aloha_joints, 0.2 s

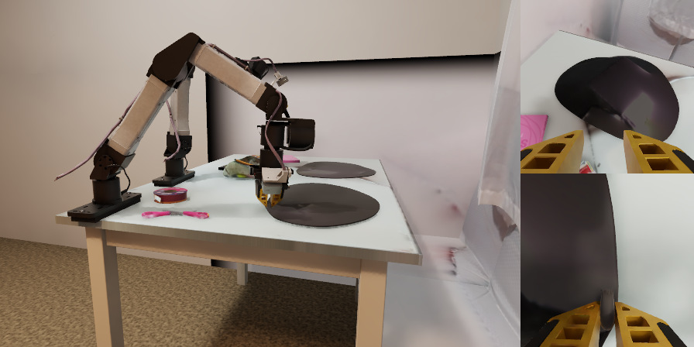R joints 13 125 93 -60 0 83, 389 -87 19, -5 -1 -100, -94 -35 5, 9. L joints 55 94 83 -28 30 21, 331 509 263, 79 27 -55, 33 -94 1, 30. Camera 551 -893 243, -22 96 -18, 98 22 0
[0.957, 1.632, 1.447, -0.495, 0.516, 0.361, 0.31, 0.227, 2.189, 1.619, -1.055, 0.001, 1.448, 0.09]

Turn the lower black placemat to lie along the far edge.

[0.957, 1.632, 1.447, -0.495, 0.516, 0.361, 0.32, 0.232, 2.141, 1.587, -1.045, 0.002, 1.470, 0.00]
